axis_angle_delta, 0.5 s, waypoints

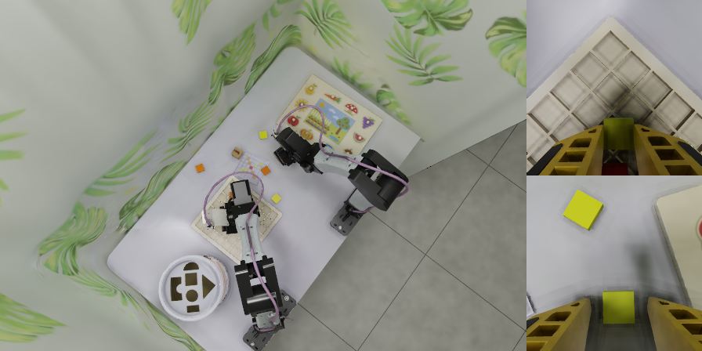R 310 -249 16, 47 -10 -88, -22 -98 0, 47. L 318 76 26, 36 34 -87, 72 -70 2, 25. Camera 155 66 1352, 11 -14 -98, -78 -62 0

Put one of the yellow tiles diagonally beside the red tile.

right rotation: 0.04 0.98 -0.18 0.1; gripper: 4.7
left position: -0.4 0.1 -0.3; rotation: 0.15 0.95 -0.29 1.7; gripper: 2.1
